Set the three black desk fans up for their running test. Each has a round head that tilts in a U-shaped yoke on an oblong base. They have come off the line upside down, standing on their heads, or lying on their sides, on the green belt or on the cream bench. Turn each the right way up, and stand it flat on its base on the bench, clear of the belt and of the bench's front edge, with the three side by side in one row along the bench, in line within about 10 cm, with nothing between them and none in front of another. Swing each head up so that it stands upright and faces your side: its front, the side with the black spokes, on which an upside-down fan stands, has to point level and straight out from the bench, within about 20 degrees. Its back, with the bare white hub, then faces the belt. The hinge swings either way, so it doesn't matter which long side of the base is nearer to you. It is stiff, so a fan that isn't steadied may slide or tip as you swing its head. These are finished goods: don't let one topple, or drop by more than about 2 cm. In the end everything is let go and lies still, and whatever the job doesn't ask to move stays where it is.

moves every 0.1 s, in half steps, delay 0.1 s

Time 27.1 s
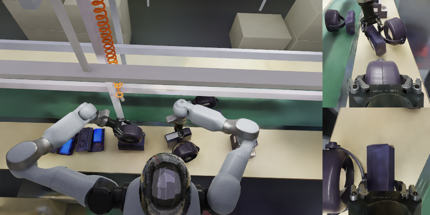C559 R534814377501599486466513593063e607718342 L462784374573568499500499400078e367697303

R508520488493502496490e484466514 L496514502
R513512494494500494490 L494512501
R509514497495502497490 L496512502
R507514493495502497490e486478510 L496512502
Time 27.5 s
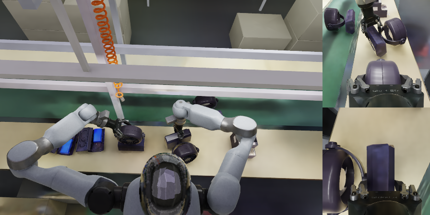C559 R534817377502599484467516593063e604714344 L461786374573568499500498400078e367697303

R508516488493502496490e482472512 L497512501
R512508493495500497490 L497508501
R511506498 L496506502
R511506498e495492504 L496506502
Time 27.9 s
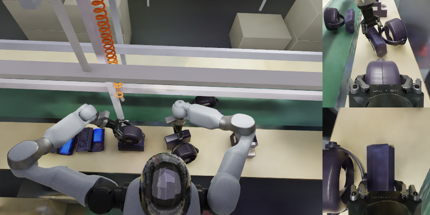C559 R534819376502598482467517593063e602711345 L461786374573568499500499400078e368697304

R511506498e495492504 L496506502
R509506497 L496506502
R509506497 L497506501
R508506495 L496506500
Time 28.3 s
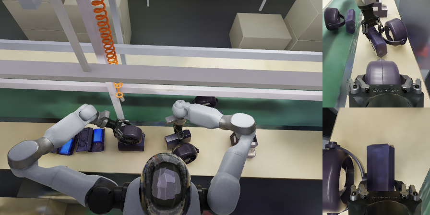C559 R534819376502598482467518593063e602710345 L462787374574568499500498400078e368697304

R506504494 L496506500
R505504496 L497504498
R505504496 L497504498
R505504496 L498502499
R505504496
R505504496
R505504496
R505504496
R505504496499500497539 L498502499500502500524
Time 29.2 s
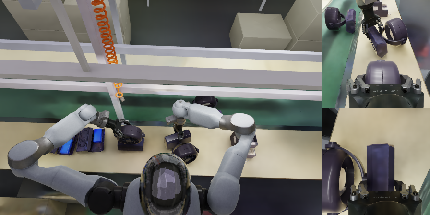C559 R534819376502598482467518593063e602710345 L461787374574568499500498400078e368697304

R505504496499500497539 L498502499500502500525
R502502497498500499535 L502500501500500500522
R496498500500500500515 L507494500501502498508
R496498500 L507494500
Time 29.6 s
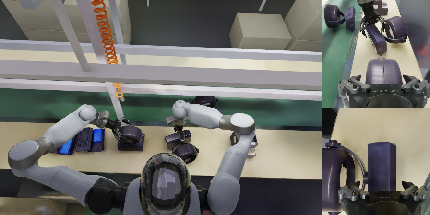C559 R535820376503598481468519593101e602710345 L460788374573568498500497400101e368697304

L504494500
L503496499
hold
R497464508 L467466503
R497428515 L434436503
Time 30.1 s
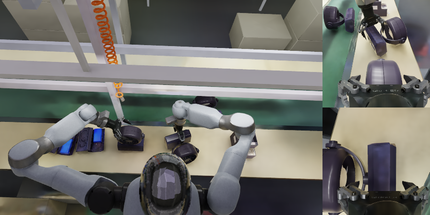C559 R535819376504598481468519593101e602709345 L460786373573568497499497400101e368697304

R503422525 L445444512
R509438523504502498500e494434498 L478466505500496500500
R522460521506506494500e491434499 L523488491498496499500
R533472526508506491500 L556500484497494498500
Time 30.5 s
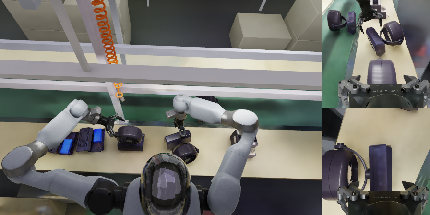C559 R536804380504598483470517594101e601699345 L454777374574568499501497400101e366698298

R532482521505506492500 L567506477495496497500
R537486524507508490500e491458496 L568510475497496498500
R545490529510510488500e489452495 L569514478497496498500
R552490534511508486500 L574516474495498497500
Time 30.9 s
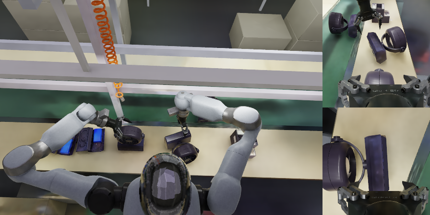C559 R543802385510599488476514596101e600691345 L468778371575566501505495400101e366698300

R532494516505504492500 L545512482
R533496519507506493500 L544510481497498501500
R546496528511508490500e494466494 L557512482496494500500
R555496533511508490500e494460491 L573514468495496497500
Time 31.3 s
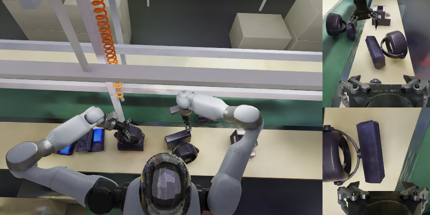C559 R550801390515599493481510598101e600687344 L479780368576565502508493401101e368696304

R539496521507504493500 L543510478
R536498521508502495500 L543510478497498501500
R545496527510502495500 L558512480497494501500
R556496531512504493500e511480486 L571512467496496500500
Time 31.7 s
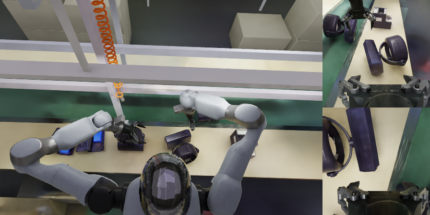C559 R557800394519598498483505598101e600682342 L488782365576565503512491401101e369696308

R536498518508502495500e501478491 L542508475
R539498518507502497500 L542508475497498498500
R544498524509500497500 L556512476497494498500
R556498531512502496500 L568514465496494500500
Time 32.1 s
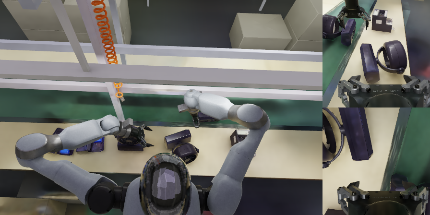C559 R566800400522597506484498599101e602680340 L500784360577564505516489402101e373695315

R534500517508502498500 L542508475
R534502517509502497500e503484492 L543510473496498500500
R544504524513500494500e501482491 L556512476496492500500
R555502529514500493500 L568514465496494500500
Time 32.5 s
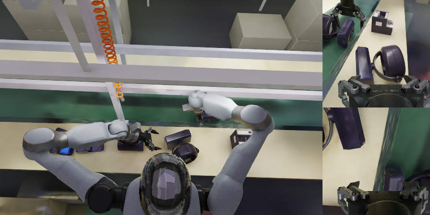C559 R572800404524596513485491598101e604679338 L509786357577563507520487403101e377695321

R535502516508502495500 L541510474
R533506514508502495500 L543510478498496499500
R540510523513502494500 L557514482497490498500
R546514520514504493500e500496500 L566516469494492498500
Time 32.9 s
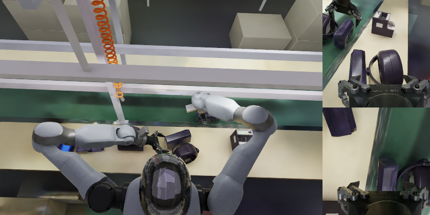C559 R581800410528593522485481597101e605677337 L522788352577563510526484405101e383697330

R531512511508502495500e489490502 L542512479496494500500
R522506510506502494500 L534510484497496501500
R518506512506502494500 L534514491497494501500
R517510506506502494500 L534512488498494499500
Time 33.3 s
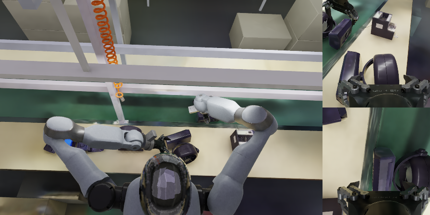C559 R585802413532591527486476596101e605677337 L530791350576563512530482406101e390700338

R516510505505502496500 L524512492498494499500
R511510502502502497500e478486508 L520508491
R511508502502502497500e473480509 L518506495497498501500
R512500508503500495500 L513506499e522492517
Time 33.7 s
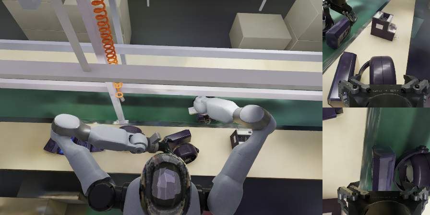C559 R587804414534590529487474596101e603677338 L534793348576563514533481407101e395701342

R511500505 L512506500500496500500e522488517
R508502503504500498500 L508508503
R507504504e475482505 L508508498499498502500
R507506500e468478508 L508508498
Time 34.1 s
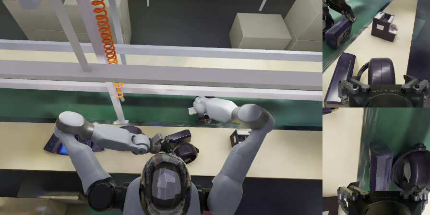C559 R588804415535588531487472595101e601676339 L537793348576563515535480408101e398700344

R509498504 L506504499
R508498503
R504500500e492494502 Le507490504
Re492494502 Le507490504
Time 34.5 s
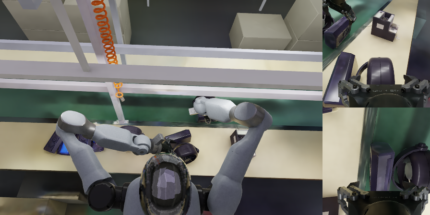C559 R589805415535588531486472595101e597673340 L538794348576564515535480408101e400701345

R503498502
hold
hold
hold
hold
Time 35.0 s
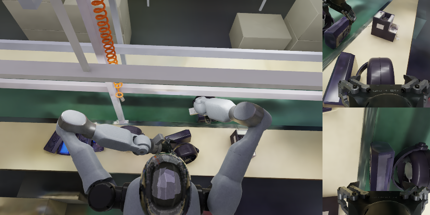C559 R589805415535588531486472595101e597673340 L537794348576564515535480408101e401700346

hold
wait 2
R512522510501502498500 L522516507503496499500
R522538517 L539530513504494500500
R521538509 L532524506
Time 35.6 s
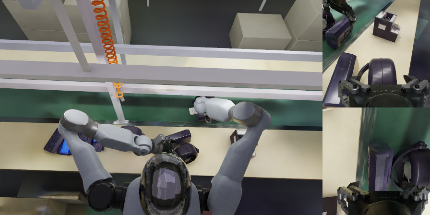C559 R591808417536588531487471595101e595674341 L541797349575564518537482409101e405701348

R516530508e477510516 L525518509e541498522
R512530510e472508518 L525520509e544494521
R516530508 L522522507
R513526506 L516518508
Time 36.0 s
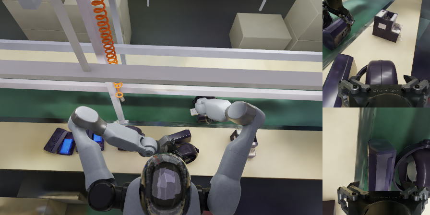C559 R593813419536588531487471595101e593677344 L546800350575563518537482409101e412702353

R508522505 L514516504
R507516504 L514512504e530488512
R505514503e480502509 L511508505e531480511
R505514503e477500509 L508508503
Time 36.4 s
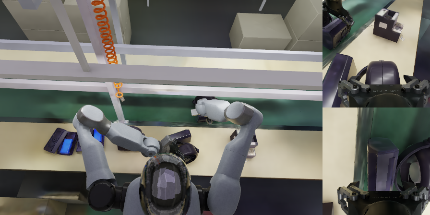C559 R595817420536588531487472595101e592680345 L549803351575563518537482409101e417702355

R508510503 L508508503
R508512503 L508508503
R504512500 L508506503e522490507
R503508499 L506502502e518488505
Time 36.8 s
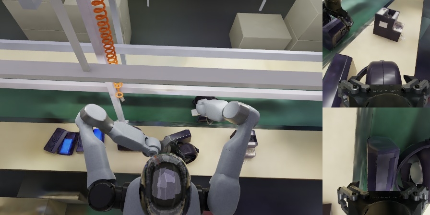C559 R596819421536588531487472595101e590681347 L550805351575564518538482409101e420702356

R501504498
hold
hold
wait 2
R500500500500500500460 L498502499500500500460
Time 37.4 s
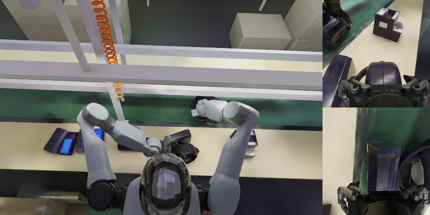C559 R596819421536588531487472595101e590681347 L551805351575564518538482409101e422700357

R500500500500500500460 L498502499500500500460
R500500500500500500460 L500500500500500500460
R500500500500500500460 L499500502500500500460
R500500500500500500460 L499500502500500500460
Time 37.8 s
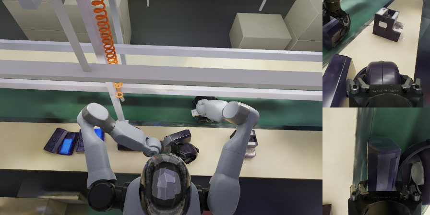C559 R596819421536588531487472595065e590681347 L551805351575564518537482409078e422700357

R500500500500500500460 L499500502500500500460
R500500500500500500460
R502492497500498500490 L498470503504502500490
R503482495500494500490 L495440504508502503490
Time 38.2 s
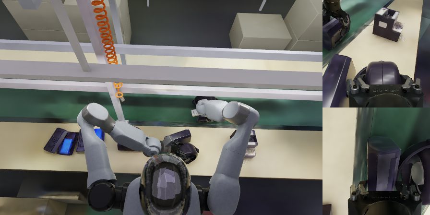C559 R596819421536588531486472595065e590681347 L550805351575564518537482409078e422699356

R503476495502494501490 L502422504510502499490
R506472502503494499490 L509428497508504498490
R506470509504496500490 L507444493506504499490
R505476510 L507462497506504499490
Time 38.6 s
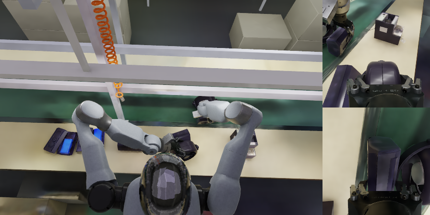C559 R596817418534588532483473595065e591678345 L549794352573565521537488408078e419691354

R505480510503498499490e489482498 L507466497
R504480512e487482499 L506466499504502498490
R503478514504496498490 L508462498
R501480513 L508468498504502498490
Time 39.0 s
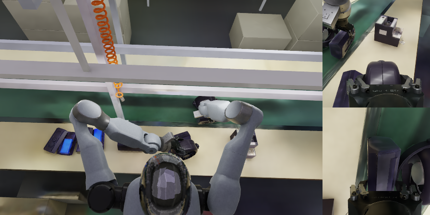C559 R597816417534589532482473595065e591676344 L548790353573565521536490407078e418688353

R501482510 L508472498
R502482511 L507474500
R504482512 L507474500504502498490
R504482512504498500490 L509474501
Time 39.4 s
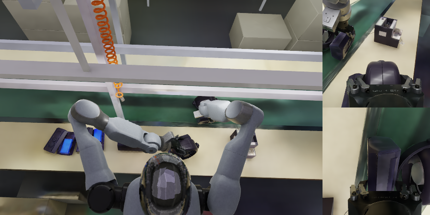C559 R597815417534588532481473594065e591675344 L548787352573565522536491407078e417686352

R504484512 L510474499
R504484512e492488497 L508478498
R503484514e488488500 L508482498
R501484513 L507486500
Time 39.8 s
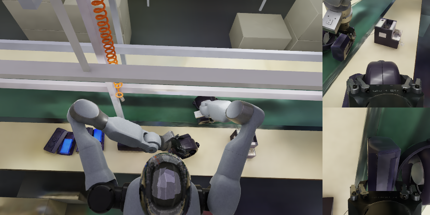C559 R597814417533589533480473594065e590674343 L548785352573565522536492407078e417684352

R500486514 L509486501
R501486513 L509486501
R501490510 L507490500
R502492508 L504494498
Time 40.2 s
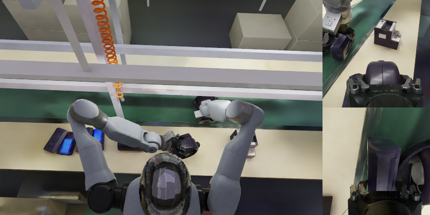C559 R597813418533588534480472594065e590673343 L549784353573564522535492407078e417684352

R500496504 L504494498
R500498504 L503496499
hold
hold
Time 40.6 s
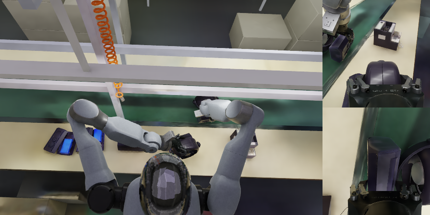C559 R597813419533588534480471594065e590673343 L549783352574564522535492407078e417683351

hold
hold
R505494489502486501490 L489486510514506504490
R510488478505472503490 L481472519528512508490
R516490468505468503490 L470486524532512509490
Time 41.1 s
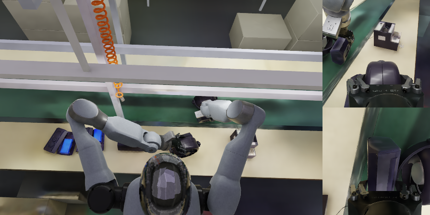C559 R597811418528587540470468590065e592671341 L548780354573563525531502405078e417681350

R517500463502468504490 L466506523532512509490
R512508467502468504490 L466514523531512511490
R514510471502468504490 L469510525532512509490
R511512472502468504490 L471510526533510507490
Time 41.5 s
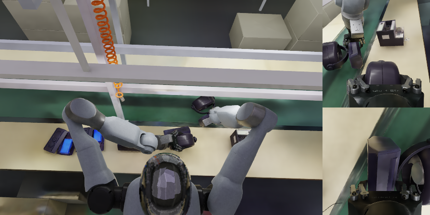C559 R600811414517586548451465580065e598667336 L543780359573560532522524405078e416676349

R510512473502468504490e542504475 L472510525533510507490
R507510474502468501490e542506475 L473506523533510505490
R505510474500470500490 L469504525533510505490e486506496
R502506475498470499490 L468502524505508503490e461496479
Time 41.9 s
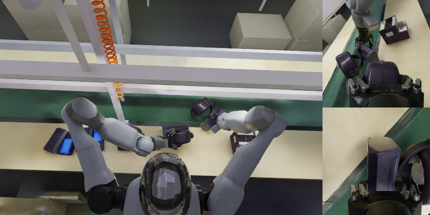C559 R601813409502585552431464563065e605667331 L538780364575553541511550414078e415674347

R502504475498470499490 L469500525478506500490
R502500478498468496490e533502474 L474490533472504499490
R502498478498468496490e541504469 L474488540475502498490
R504494483498472499490 L476492534472502499490
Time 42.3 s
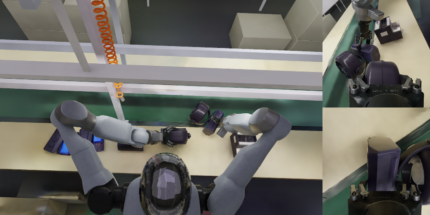C559 R601813404492587550417467544065e609666328 L533780366577559525506532405078e408673342

R505490489498470499490 L476496530471502500490
R510492488499470497490e528504475 L478500531471500500490
R511494490498470496490e537510472 L479502532471500500490
R507504493499472497490 L482510529471500500490
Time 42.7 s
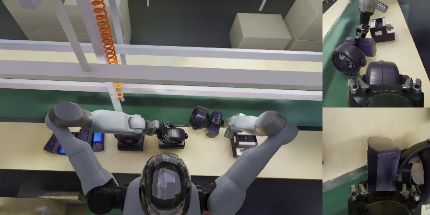C559 R603812401483588545408470524065e613667325 L529780368577564508502510401078e405673341

R502510497499470497490 L485516526471500500490e502528516
R504524493498482499490 L490522520484500499490e500528514
R504528493498494499490e530530491 L493520515
R499522497e534530484 L496518507
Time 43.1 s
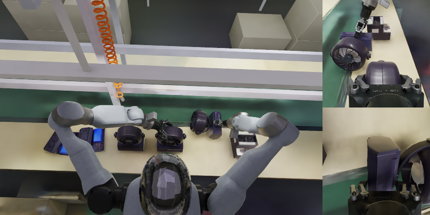C559 R604814401479588542404472510065e615669324 L527783371577564500501498400078e405676342

R494516498 L494518501
R494514498499498502490 L494516501
R498516496 L497514501
R498516496e517520492 L497516501
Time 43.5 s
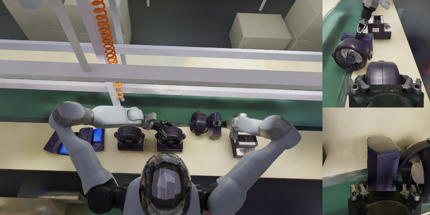C559 R604817401478588542404472509065e619673323 L527785371577563500501498400078e405678343

R495514497e521520490 L496516500
R494510498 L494512501
R495506497 L496508502
R496504495 L494508501
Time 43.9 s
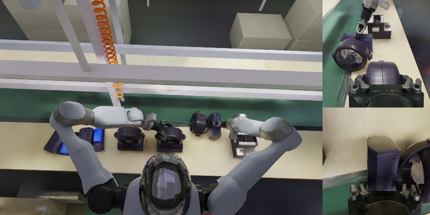C559 R604819401478588542404472508065e621675322 L527786371578563500501498400078e405679344

R496504495 L496508500
R497504493 L496508500
R497504493 L496508500
R496504495 L496508500
R496504495 L496508500
R498504496 L496508500
R498504496 L496508500
R498502496 L497506498
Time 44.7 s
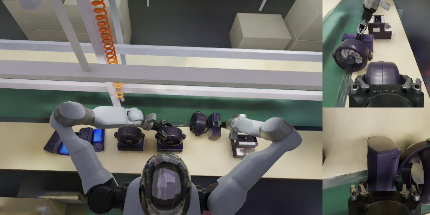C559 R603819401478588542404472509065e621676322 L527786372578563500502498400078e405679344

L496506500
L496506500
R498502499500498500537 L496506500499502502524
R498502499500498500537 L496506500499502502524
R503502499498498499533 L497504501501500503522
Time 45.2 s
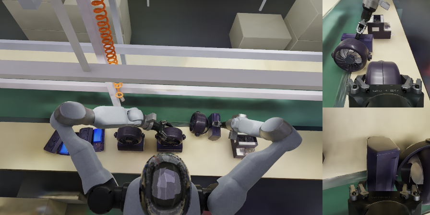C559 R603819401477588542405471509078e621676322 L526787372577564499501497400087e405679344

R506502499499500497514 L504494500501500498508
R504500500 L507492497
L504494498
L501496498
